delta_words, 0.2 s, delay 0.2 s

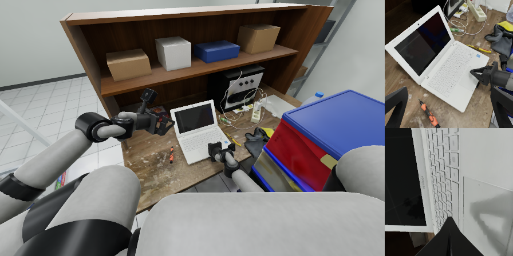R 101 639 475, -26 50 82, 15 87 -48, 0. L -113 365 404, 57 50 65, 79 -10 -61, 88. Base. Camera 699, 0 72 70, 100 0 0

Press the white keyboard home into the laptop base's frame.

R left 8 down 1 away 6 tipnear 1 L right 0 tipaway 0 open 1 B500500500
